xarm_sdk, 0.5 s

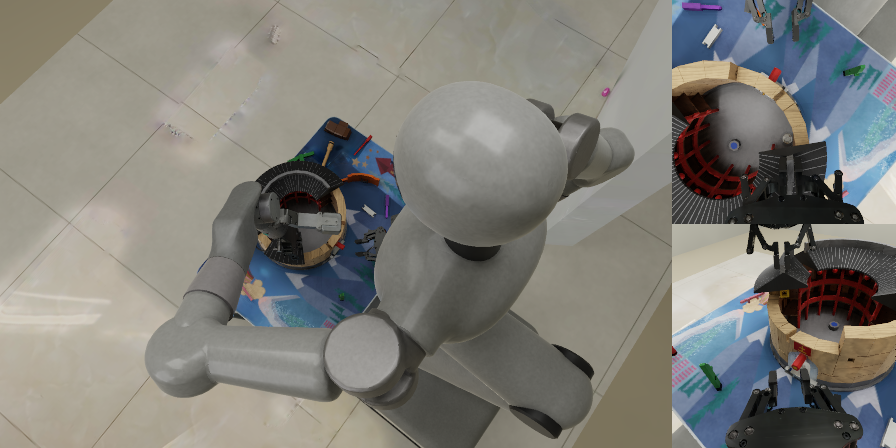R 191 -34 95, 71 62 -34, 66 -75 0, 25. L 311 68 159, -20 -17 -96, -64 77 -1, 7. Camera 14 285 1431, 19 -23 -95, -78 -63 0
right.set_servo_cartesian([190.9, -33.7, 95.2, -179.5, -70.0, 40.7])
right.set_gripper_position(299)
left.set_servo_cartesian([311.1, 67.8, 159.1, -179.7, -15.5, -140.7])
left.set_gripper_position(83)

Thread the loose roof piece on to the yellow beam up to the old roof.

right.set_servo_cartesian([191.0, -33.5, 95.4, -179.4, -70.0, 40.6])
left.set_servo_cartesian([314.1, 70.3, 159.2, -179.7, -15.5, -142.6])
left.set_gripper_position(25)
